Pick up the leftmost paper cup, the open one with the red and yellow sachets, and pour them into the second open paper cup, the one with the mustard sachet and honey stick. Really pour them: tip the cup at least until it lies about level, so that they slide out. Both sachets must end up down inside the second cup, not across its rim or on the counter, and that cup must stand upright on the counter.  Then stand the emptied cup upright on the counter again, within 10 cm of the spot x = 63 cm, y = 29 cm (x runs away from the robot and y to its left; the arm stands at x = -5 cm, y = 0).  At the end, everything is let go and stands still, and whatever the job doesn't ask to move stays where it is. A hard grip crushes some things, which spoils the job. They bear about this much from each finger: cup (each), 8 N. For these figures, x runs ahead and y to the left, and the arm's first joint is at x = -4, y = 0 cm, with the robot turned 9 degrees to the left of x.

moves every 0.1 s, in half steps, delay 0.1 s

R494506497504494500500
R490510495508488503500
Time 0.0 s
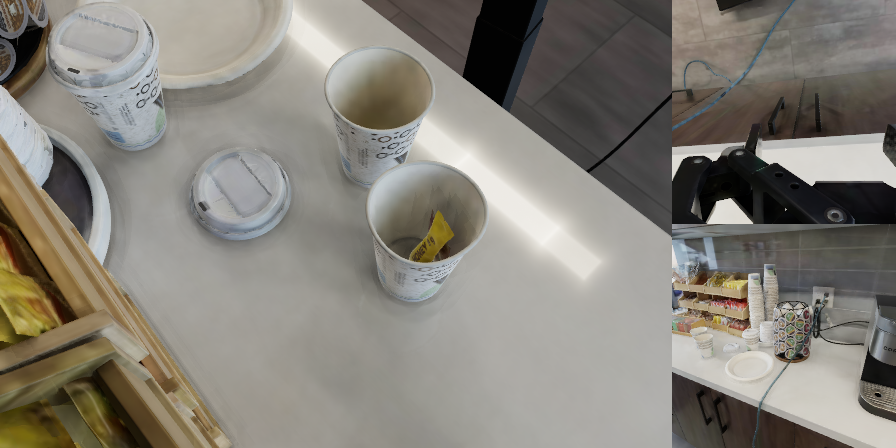C563 R547584397494599512558514419088e601482492

R478524484518470504500
R467534470525454507500
R459546447535436510500
R453554427543426509500
R458560407547420509500
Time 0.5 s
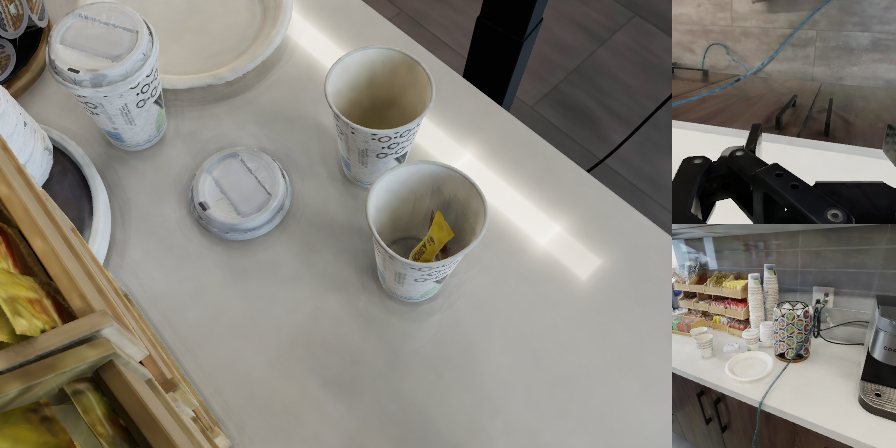C563 R543589396484596523573527437088e596481484

R461562393550418507500
R468558382552418507500
R473554378553418508500
R479548371553420508500
R484546366553420510500
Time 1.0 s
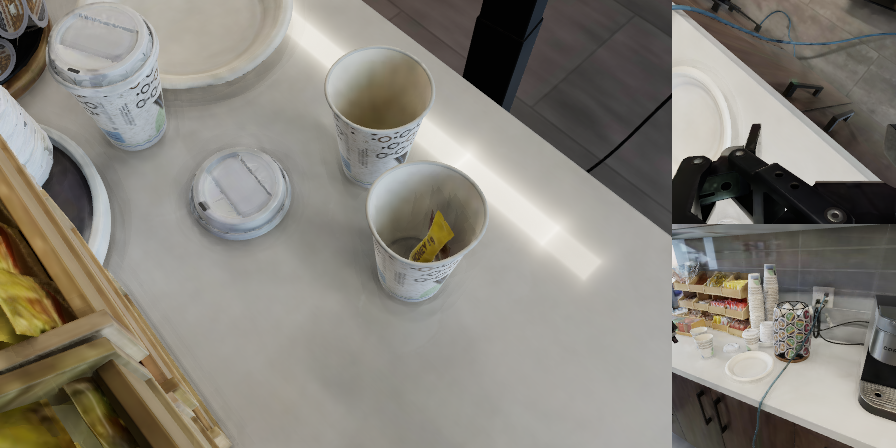C563 R537600380460585535589545492088e580483459

R491544360555420512500
R493542356555422512500
R498540349556426518500
R500540343558430522500
R505536340560432526500
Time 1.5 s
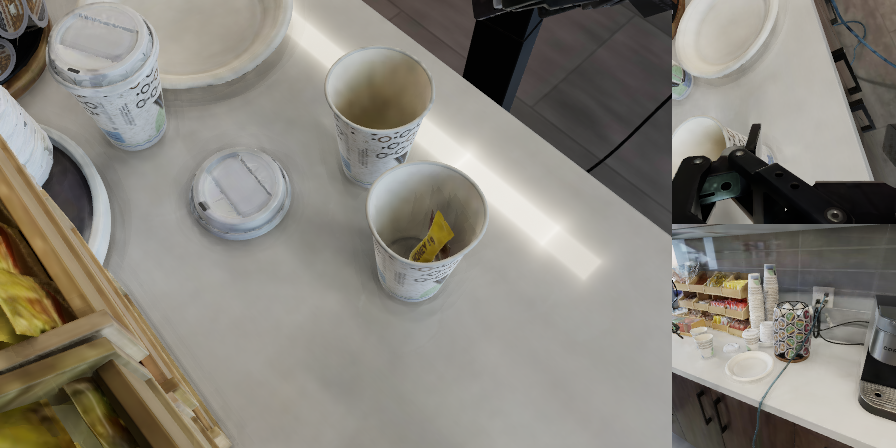C563 R536608357434568532573546551088e570495435

R507536340561432531500
R506532346561432533500
R506528352559434532500
R506520366557436532500
R505512376557436534500
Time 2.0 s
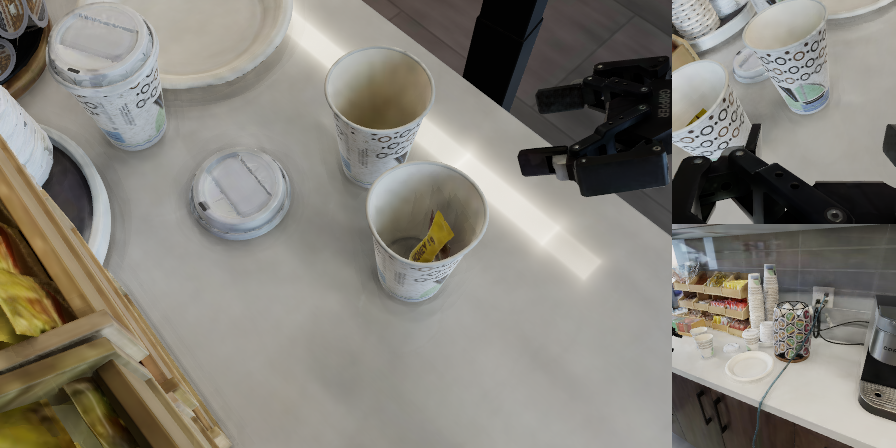C563 R538616331412545515530529591088e573514414

R503502400549444531500
R500496420543452529500
R498490443532464521500
R496488457523474514500
R497488470513484507500
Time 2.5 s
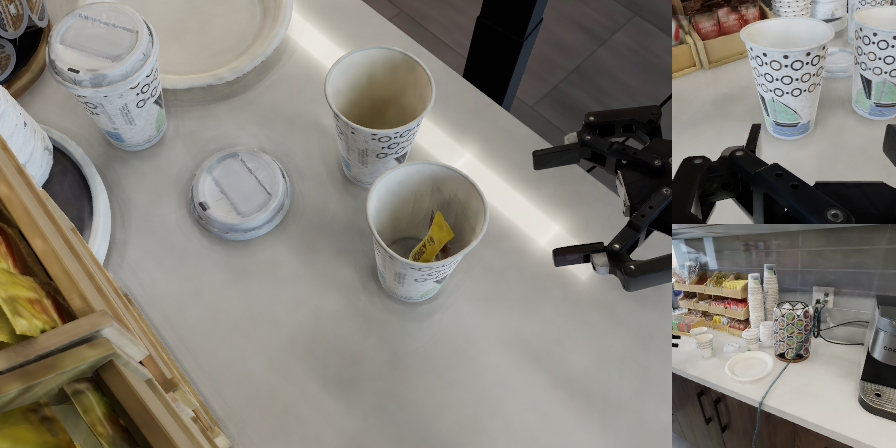C563 R540619317404528495496505600088e578523408

R496488479508490505500
R498488484504494504500
R497488488
R499490488
R499490488
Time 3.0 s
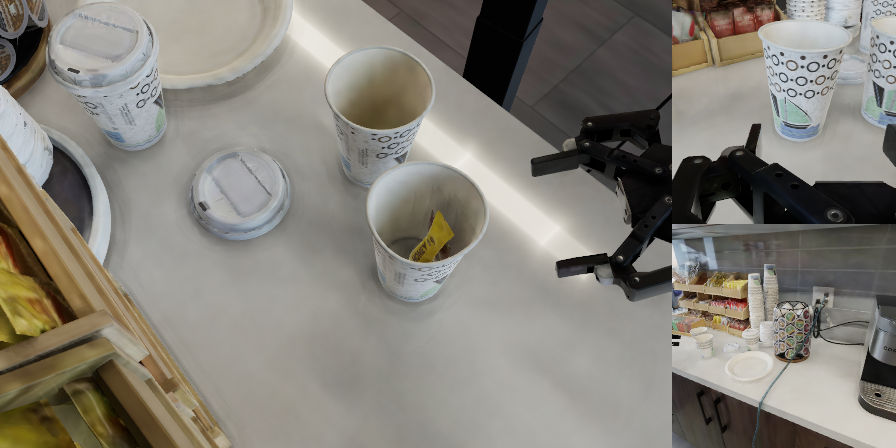C563 R539619315404527492491500600088e578523408

R499490490
R499492492
R499494494
R498494496
hold
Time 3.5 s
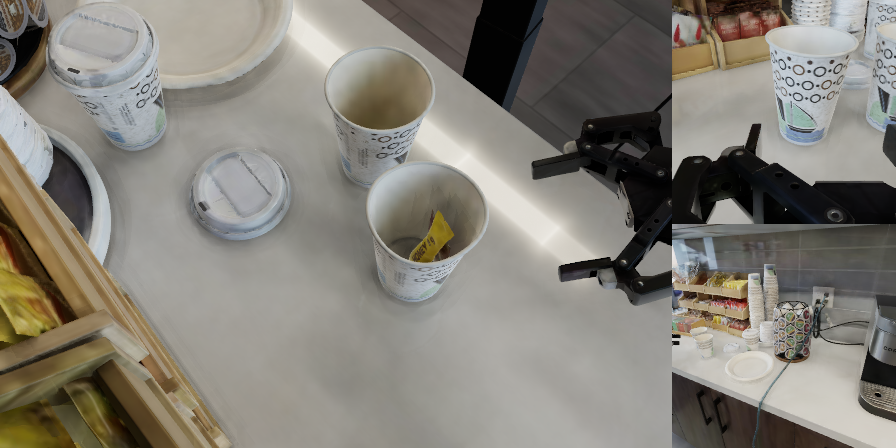C563 R539618313404526490490500599088e579523408

hold
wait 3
R496510502
R490518501
R470534495501500494500
R453550489501502490500
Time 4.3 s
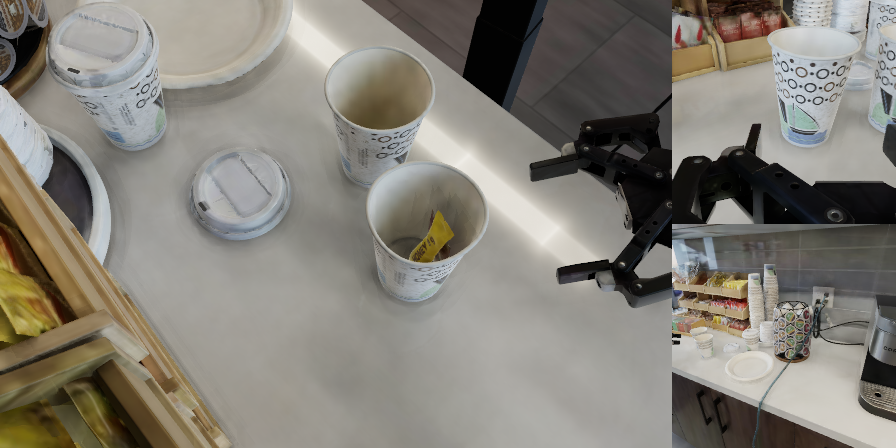C563 R539618313404526490490500599088e578524408

R431550487501502490500
R415546487501502490500
R413534487501502494500
R417526489
R431520489
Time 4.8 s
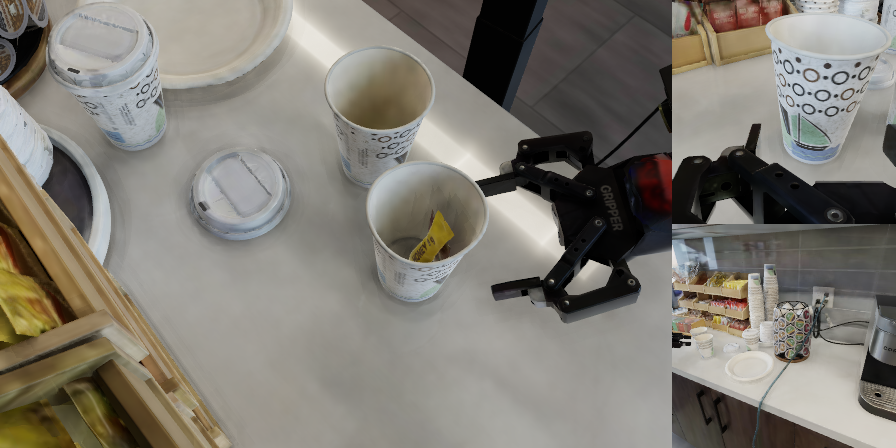C563 R526623311405530490490500599088e574525408

R443518490
R453516491
R457516491
R465516492
R471518493
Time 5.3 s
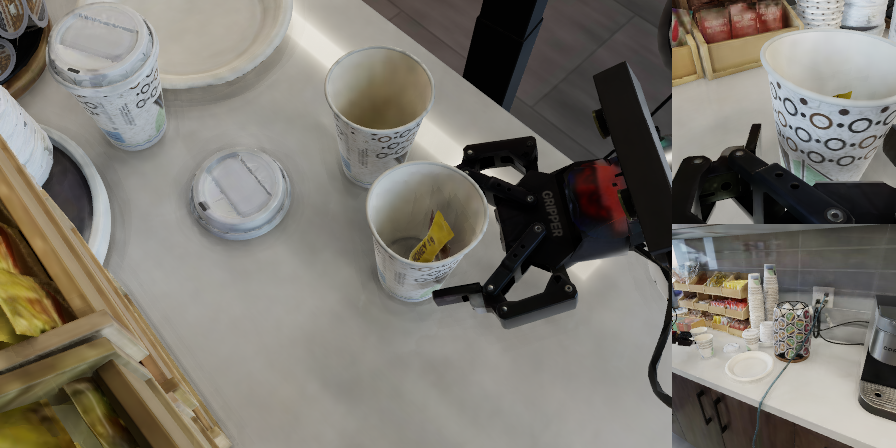C563 R515623310405530490490500599088e570526408

R482518498
R490518501
R494518501500500498488
R496516502500500498488
R496516502500500498491
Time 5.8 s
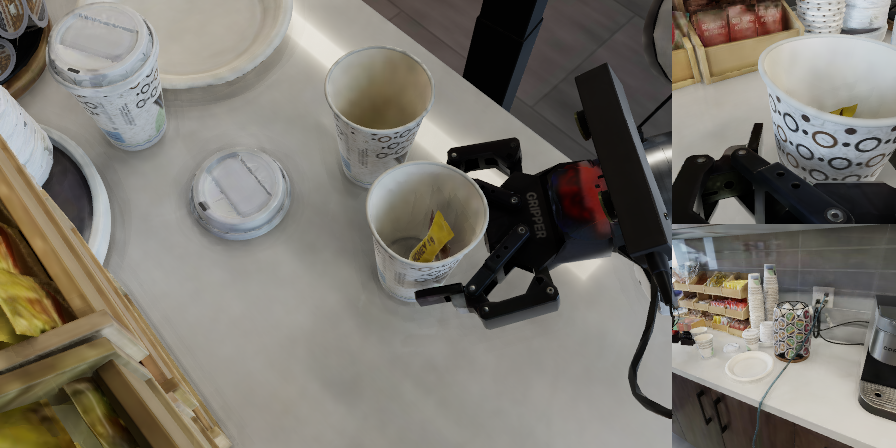C563 R513623310405530490490500599081e569526408

R496516502
R496516502
R496516504
R496516502
R498512502
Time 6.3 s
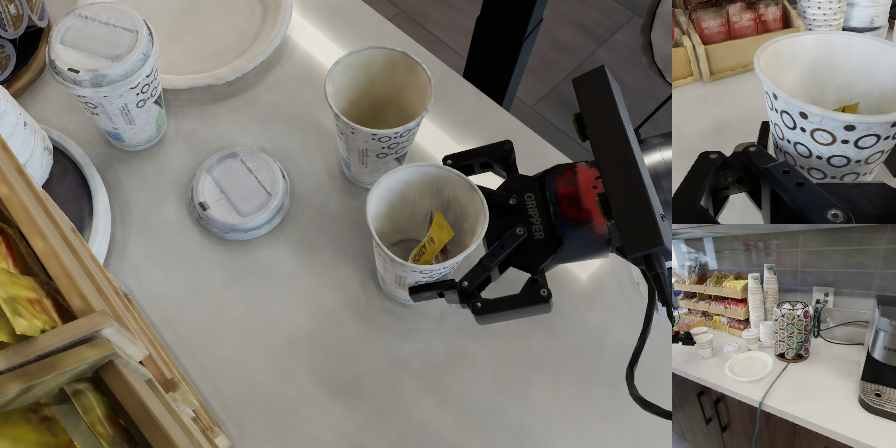C563 R513624310405530490490500599076e569526408

R500506500
hold
hold
hold
hold
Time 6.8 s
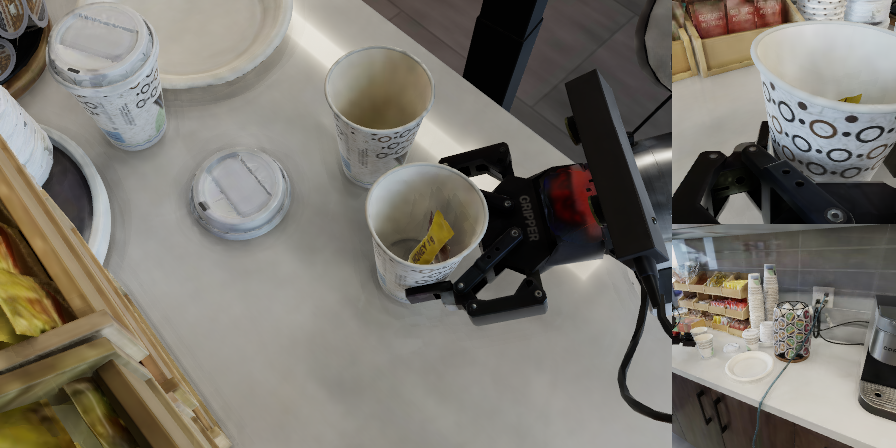C563 R512626310406531490490499599076e568527408

hold
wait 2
R496452502
R494404501
R496376504
R497360508
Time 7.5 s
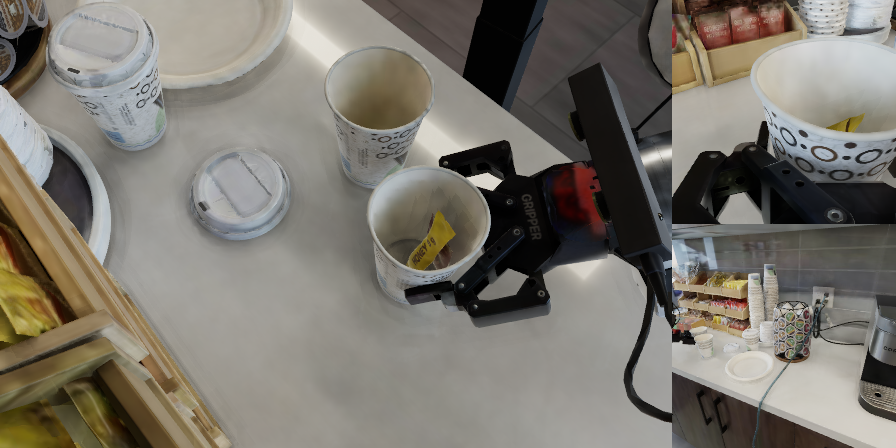C563 R512621308405531490490501599076e568525409

R502388518
R507420527506502499500
R509458533508502499500
R509482533508502499500
R507492531508502499500
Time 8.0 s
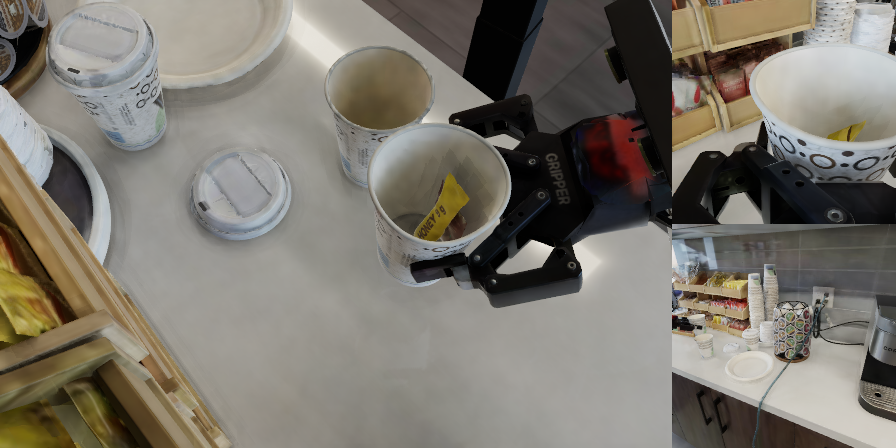C563 R511604306405530489490503599076e568517413

R505492529506502499500
R505490529506502499500
R503490526506502499500
R503488524
R502488516
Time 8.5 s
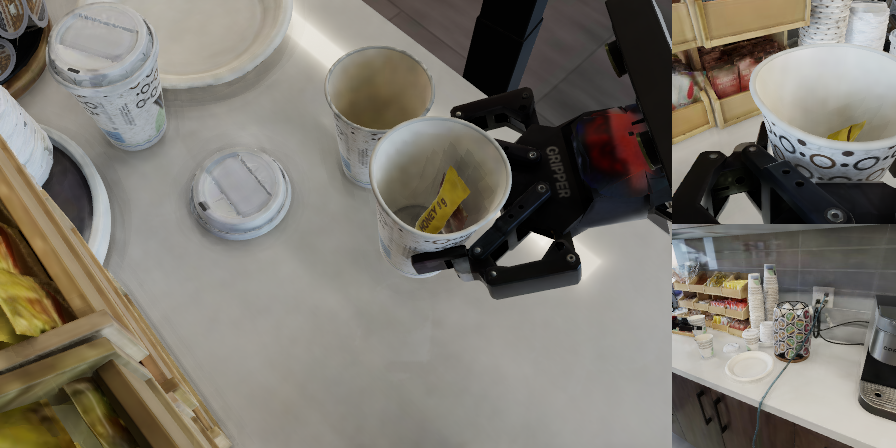C563 R511604308405531491490501600076e569516414

R501492510
R500496504
hold
R498504498
R498504496
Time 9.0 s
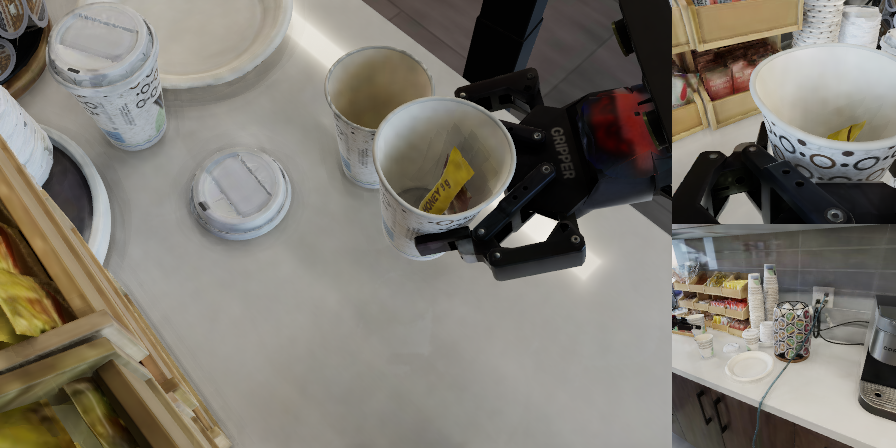C563 R512603311405531491490499600076e569514415

R498504496
R498504496
R498504496
R498504496
R498504496
R498504496
R499498494490500499500
R499494492480500498500
R496482483456498495500
R491470475434496495500
R487460470416494493500
R485456474408494492500
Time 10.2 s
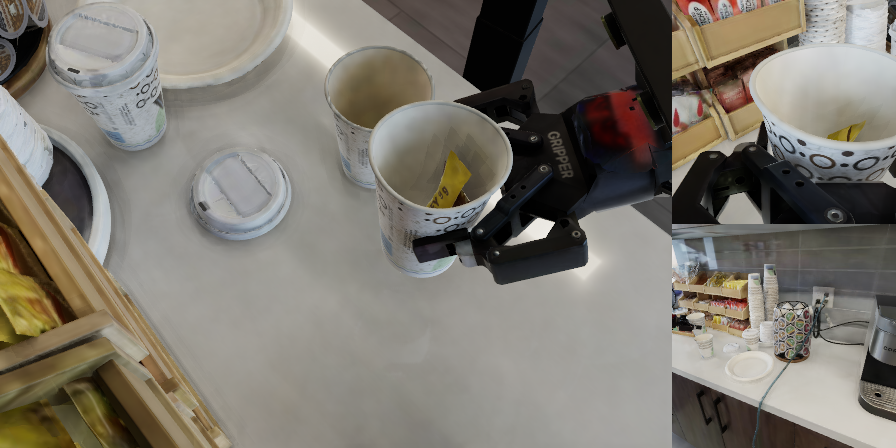C563 R511601308406530486492520598076e568513416

R486460480405492490500
R489464487405492488500
R494472503403492488500
R496476518403492488500
R500480538405492488500
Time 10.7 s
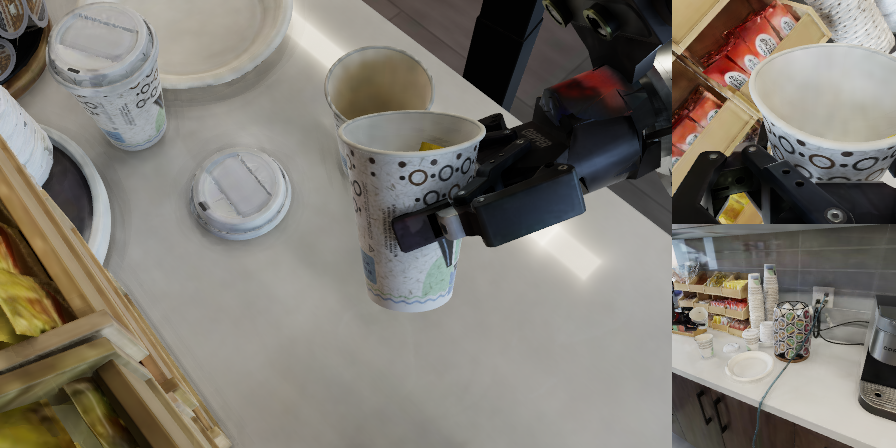C563 R507595303407521468492571570076e567509420

R503480553407494486500
R503478563411494489500
R503474567415496489500
R505474563422496492500
R506476557430496493500
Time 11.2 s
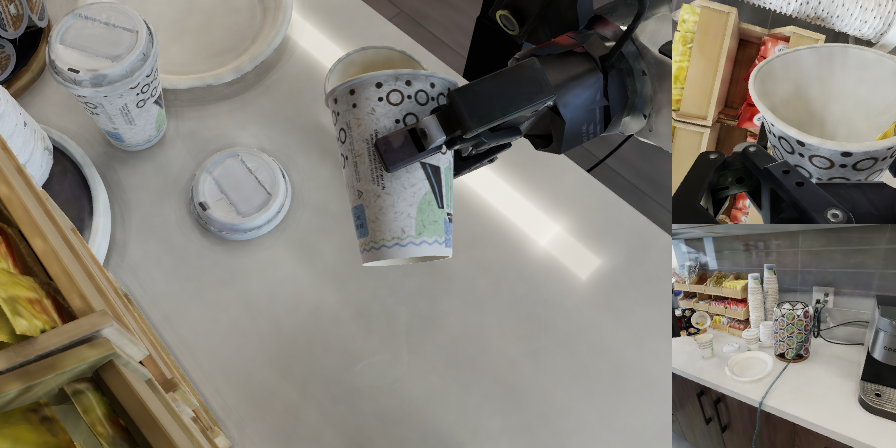C563 R505595311409508460498597522076e567506423

R505474547440494494500
R506474539450494497500
R505474533456494497500
R505476529458494498500
R505476527460494498500
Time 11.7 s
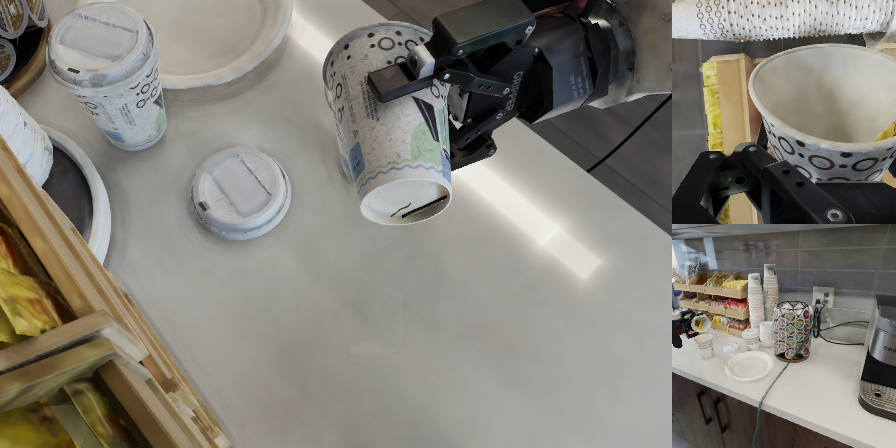C563 R505593318409497459502599489076e567504424

R505476527460494498500
R505476529458494498500
R507474529458494498500
R507474533452494495500
R508472535448494495500
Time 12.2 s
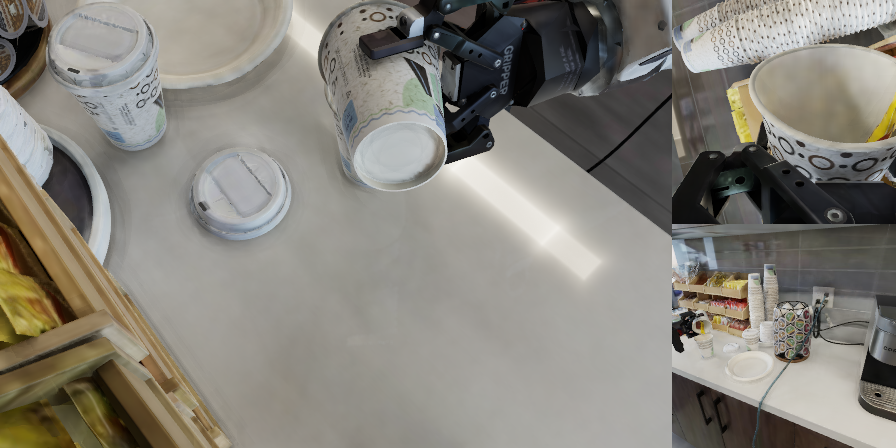C563 R504591323408490461504594466076e567504424

R509474531454494497500
R511478525462494498500
R512482515476494499500
R513486507484494500500
R512488503492494501500
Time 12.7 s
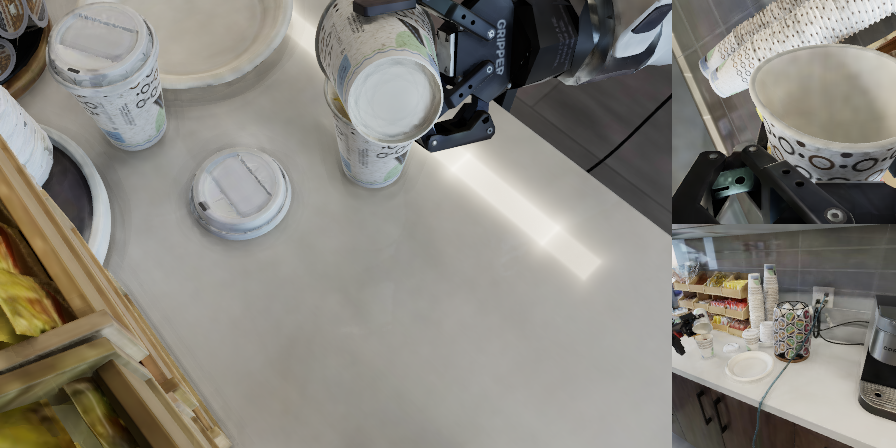C563 R503589328408484464506584446076e567504424

R512490501494494501500
R512490501496494502500
R512490501496494502500
R510490501
R508492503
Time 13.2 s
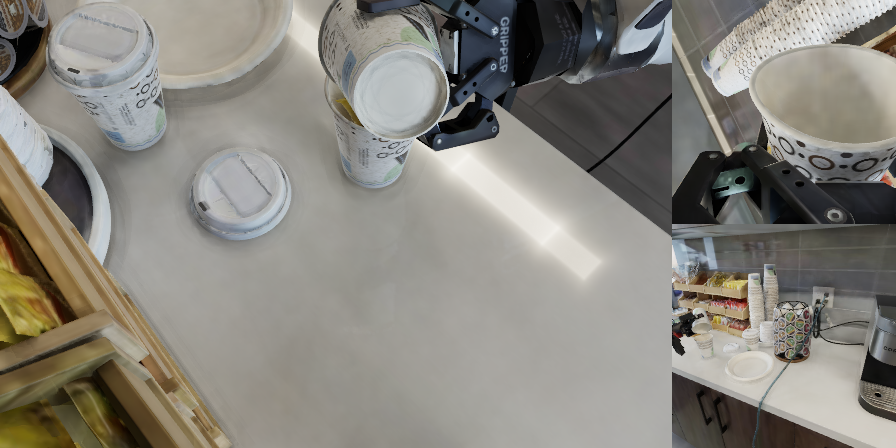C563 R504588328409483463507582444076e568504425

R502494502
hold
hold
hold
hold
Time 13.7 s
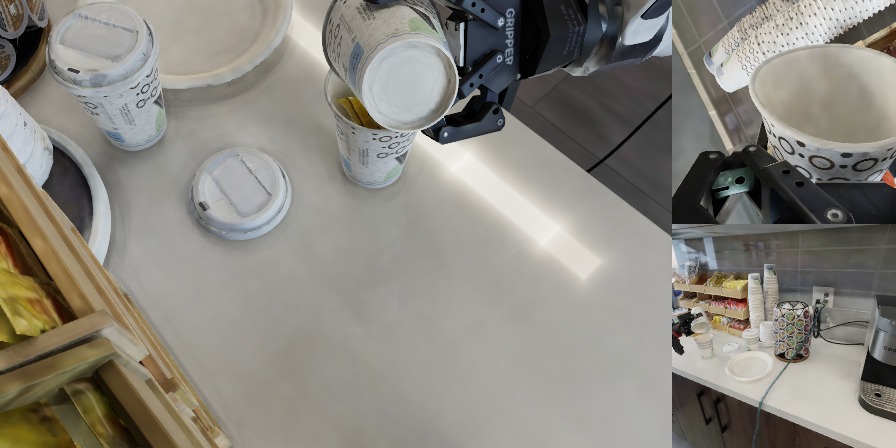C563 R505587328409482462507582443076e568503426

hold
R500504498
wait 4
R501502490508500501500
R502502480516502502500
R506500458540502504500
R508498439560502506500
R510494429577502510500
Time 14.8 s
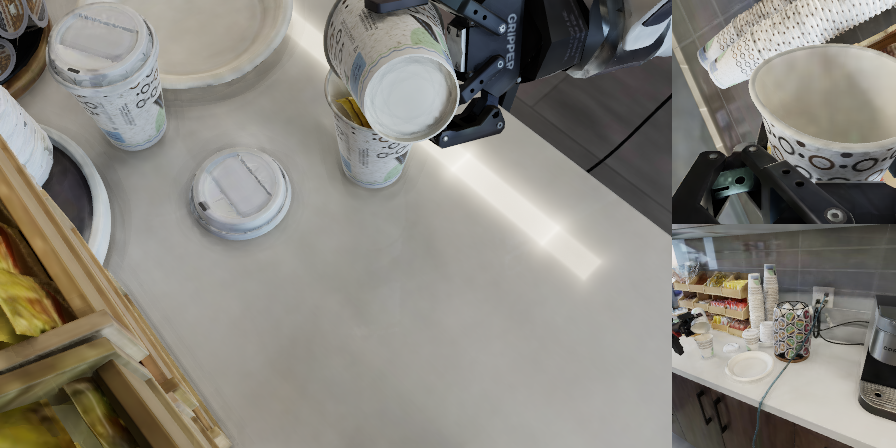C563 R505588326409485461506587451076e568502426

R510492427589502511500
R507496434595502512500
R506502444597504512500
R505508452599504510500
R504514458599504510500
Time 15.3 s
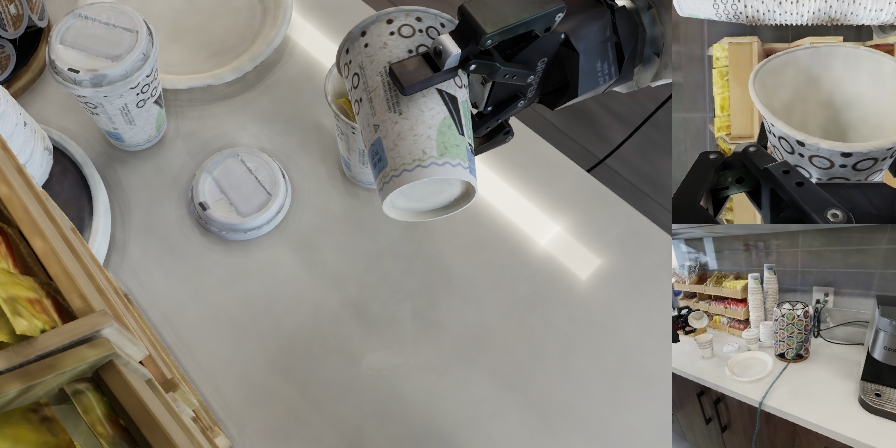C563 R508588315410501456499600504076e568501427

R504518462599502510500
R506522466597502510500
R507528469598502508500
R509536469598502508500
R510548467600502508500
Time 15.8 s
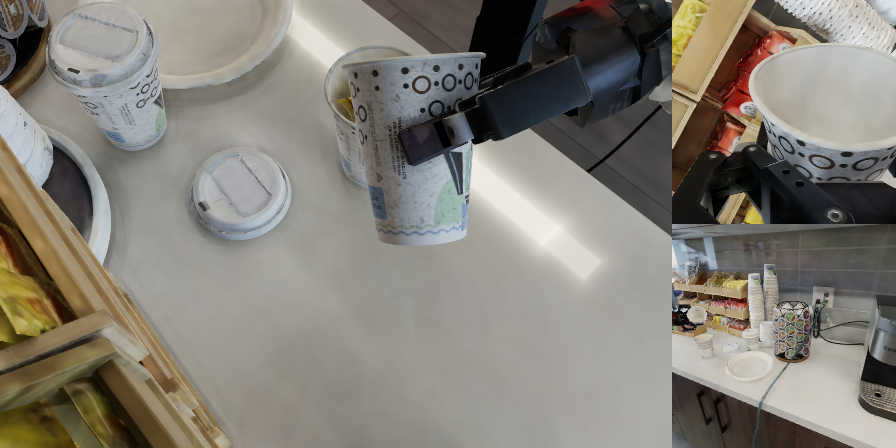C563 R508591312409519464492579561076e568502427

R510558467600502506500
R505572468600502506500
R501578472598504508500
R501598476590504507500
R503616476580504506500
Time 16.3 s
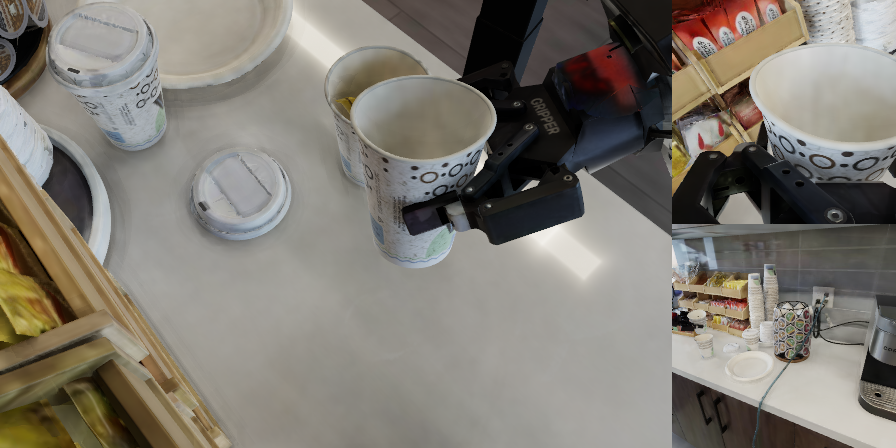C563 R509600310407531480489529595076e568508420

R502616478554504504500
R502606480532504503500
R500582482516506502500
R500558484510506503500
R504538482506504503500
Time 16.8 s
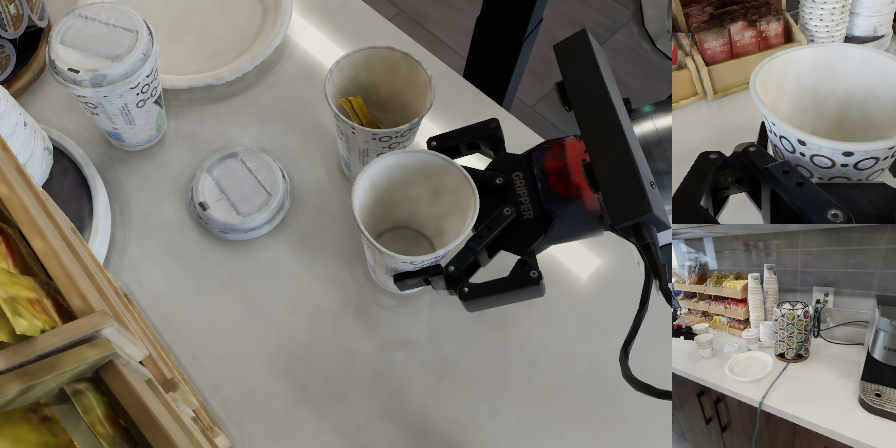C563 R509619310407535489489502599076e567521411

R510528483504504504500
R512522485
R511520487
R507514489
R505508488
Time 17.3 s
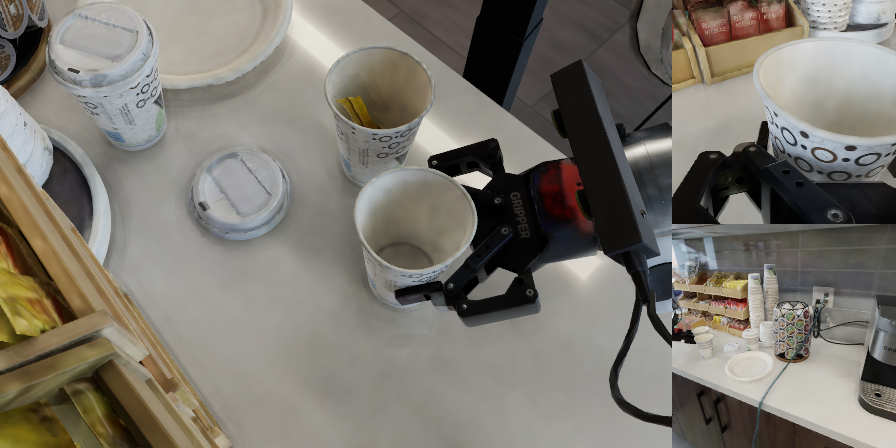C563 R510624309407534489489500599076e567525409

R503504490
R503502490
R503502490
R503504490
R503504492
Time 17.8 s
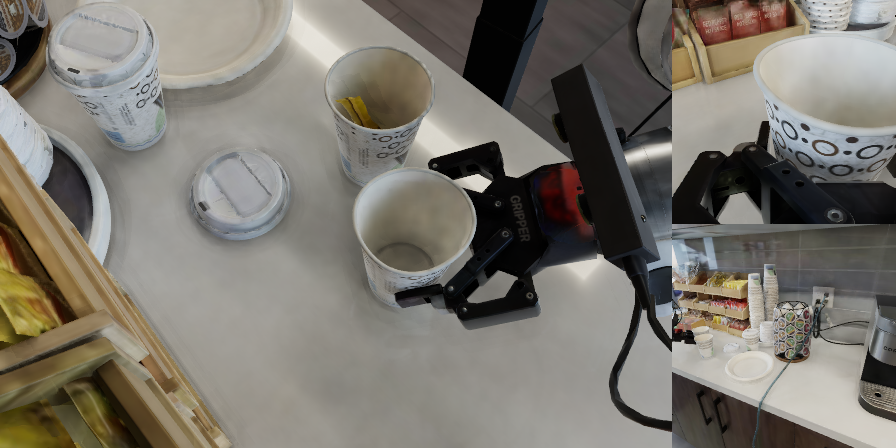C563 R510624309406534490489500599076e568526408

R505506494
R502504496
hold
hold
R496498502
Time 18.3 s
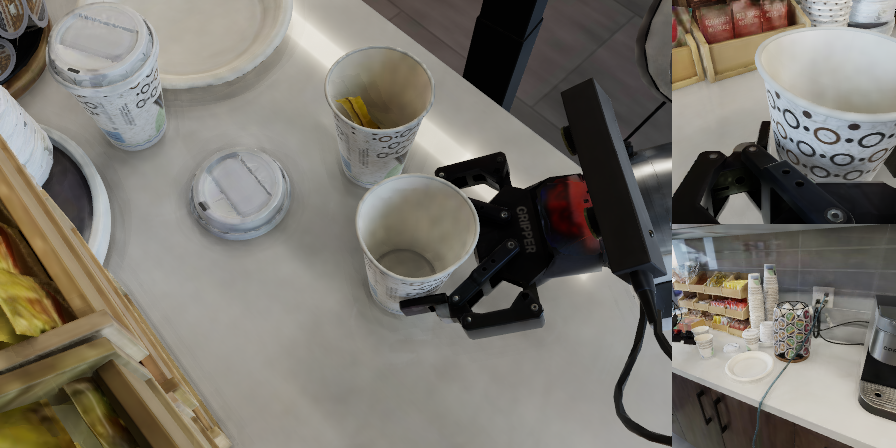C563 R511625307406533491491500600076e569528407

R498498504
hold
hold
R500500502500498498512
R502500502500498498512
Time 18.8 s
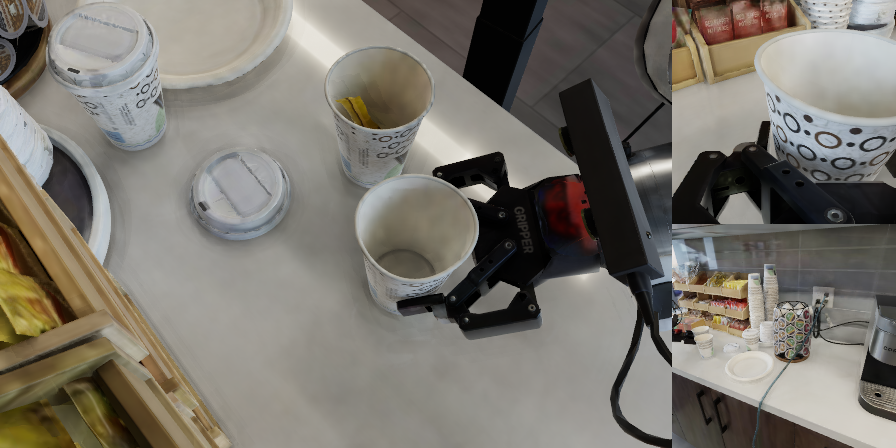C563 R511624307406532491491500600077e569528407

R506500505500498498509
R511500507
R527498511
R544498517
R574490520
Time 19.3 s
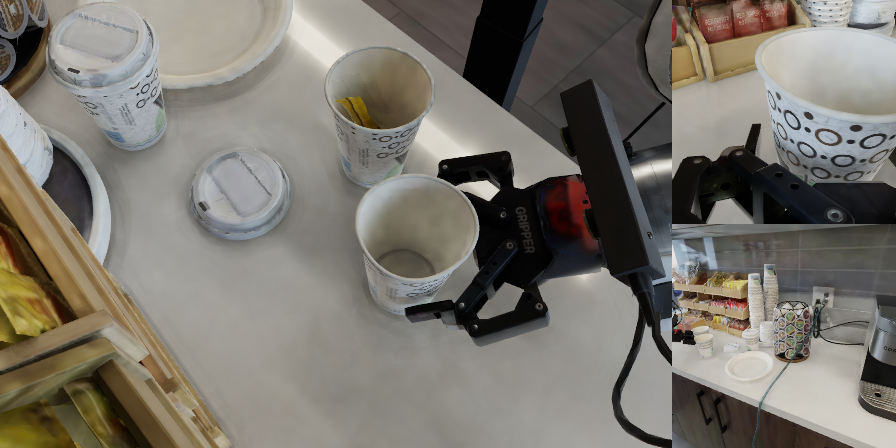C563 R512625307406533491491500600088e570528407

R598478522
R614458524
R622440525
R596438524
R568440523
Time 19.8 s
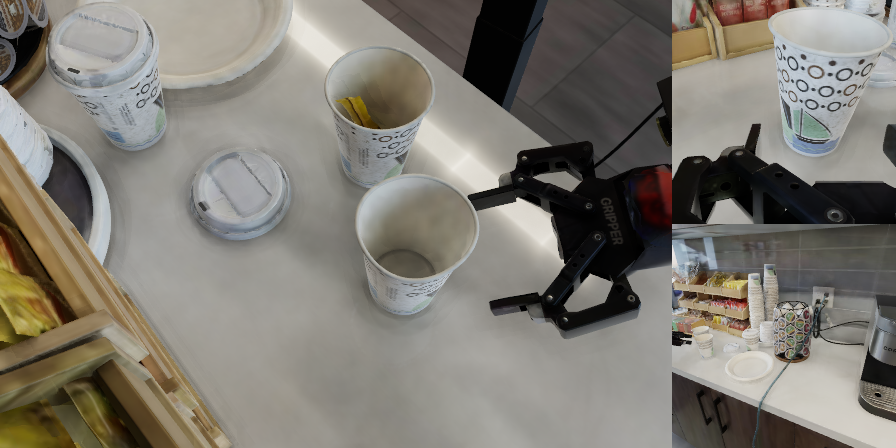C563 R529622308406534491490498599088e576525407

R532458523
R508474521
R498486520
R498492518
R498492516
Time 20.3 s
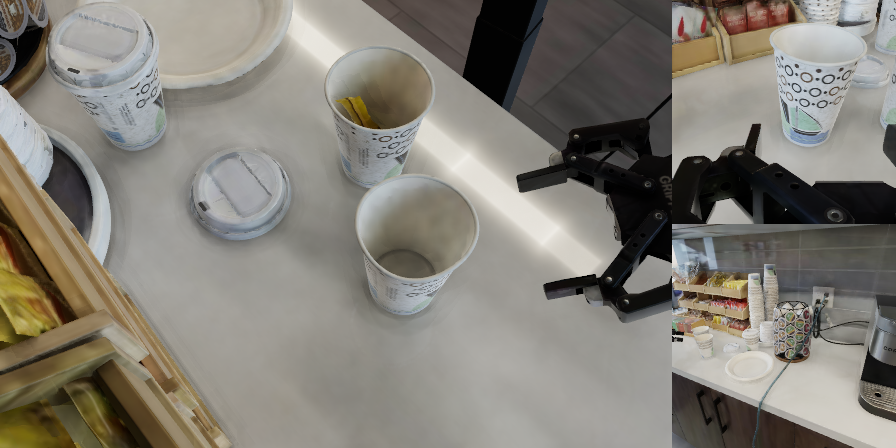C563 R536617309406534491490499599088e579521409

R499490514
R499490512
R499492510
R501494506
hold
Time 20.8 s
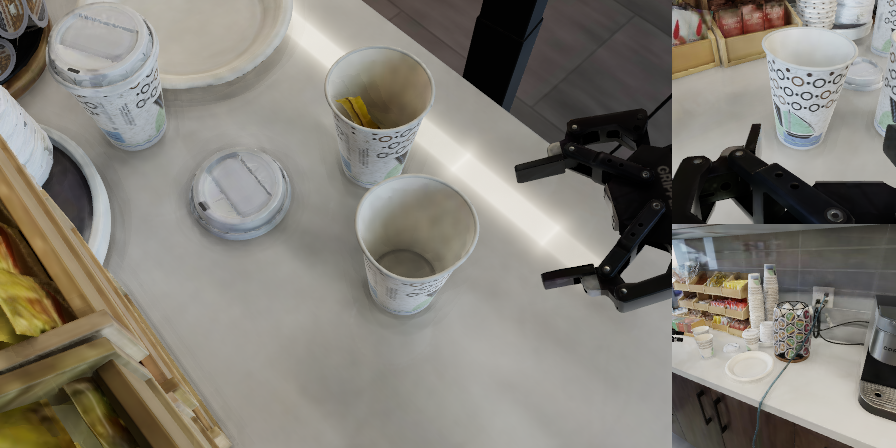C563 R535616311406533491490499599088e579520410

hold
R502504496
R500504496
R500504496
R500504496
R500504496
R500504496
R500504496
R500504496
R500504496
R500504496
R498504496
R498504496
R498504496
R500502496
R501502494
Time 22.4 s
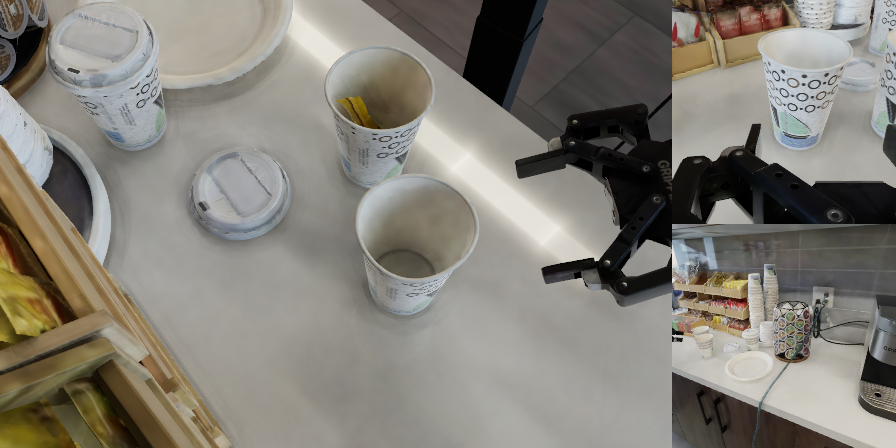C563 R535615312406533491490500600088e579519410

R501500494
R501500494
R499500494
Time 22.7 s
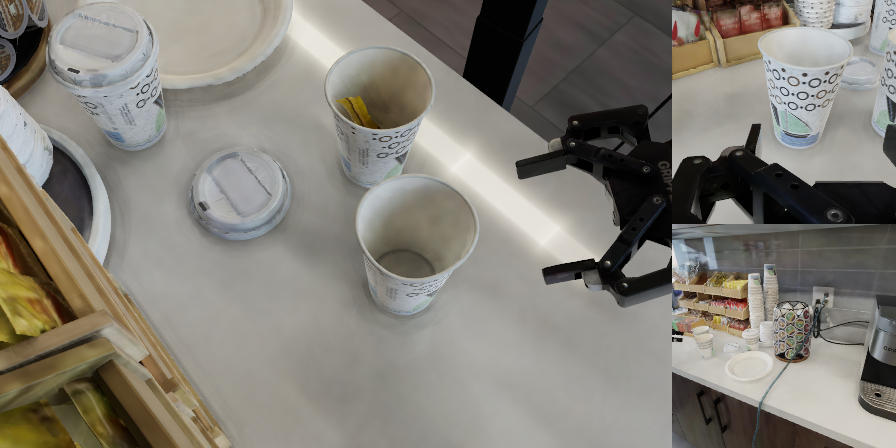C563 R535616312406533491490500600088e579519410

done
